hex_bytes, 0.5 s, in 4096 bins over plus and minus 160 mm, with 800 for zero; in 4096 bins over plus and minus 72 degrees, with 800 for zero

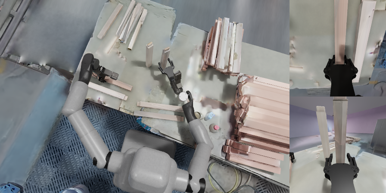R 131 1292 518, -43 -8 90, 90 0 43, 61. L -273 1423 447, 16 99 -7, -37 0 -93, 36. Camera 1447, 0 98 22, 100 0 0

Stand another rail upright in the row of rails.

7BA73C4B48E85996AA264A285F048E8EC5E29FCFFF
